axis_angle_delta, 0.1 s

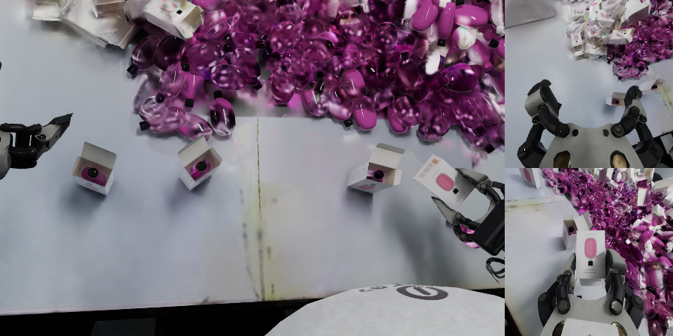R 267 -272 114, 69 61 -39, 72 -58 38, 51. L 358 338 209, 78 -25 -58, -29 -96 2, 120. Camera 151 204 854, 19 -22 -96, -4 -98 21

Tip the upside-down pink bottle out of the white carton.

right position: -0.4 1.6 1.6; rotation: -0.80 -0.44 0.42 9.4; gripper: 4.8
